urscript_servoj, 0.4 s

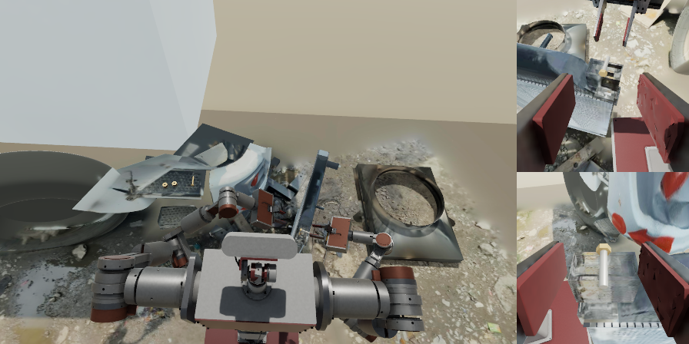R joints 96 -89 -55 -97 67 112 -84, 348 -255 133, 25 89 -39, 96 -28 -2, 45. L joints -113 -99 150 -110 -35 78 16, 366 -99 224, -1 -78 -63, -100 2 0, 40. Camera -141 11 1361, 55 0 -84, 5 -100 3
servoj([1.6815, -1.5519, -0.9668, -1.6968, 1.1689, 1.9615, -1.4629]) # right
rq_move(119) # right
servoj([-1.9750, -1.7237, 2.6248, -1.9203, -0.6157, 1.3690, 0.2707]) # left
rq_move(134) # left

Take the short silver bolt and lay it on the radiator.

servoj([1.6970, -1.5306, -0.9413, -1.7414, 1.2014, 2.0082, -1.4052]) # right
rq_move(133) # left
